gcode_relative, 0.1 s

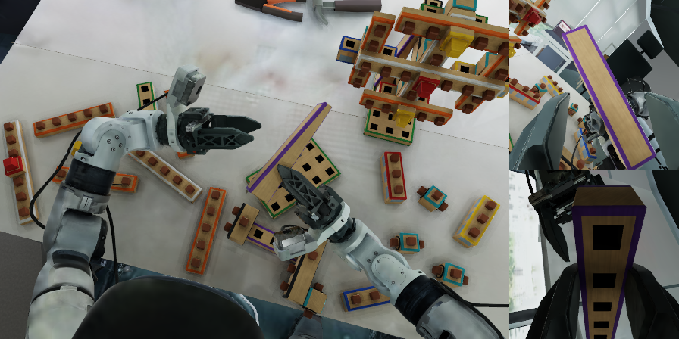R 291 -22 201, 38 82 43, -42 -26 87, 31. L 330 33 220, 13 -98 18, -73 3 68, 55. Camera 90 -33 687, 37 9 -92, 24 -97 0

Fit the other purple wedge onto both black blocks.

T1 G91 G1 X2.4 Y1.7 Z0.1 A-2.4 B-3.3 C-0.6 S0.0
T2 G91 G1 X0.0 Y0.0 Z0.0 A0.0 B0.0 C0.0 S55.4
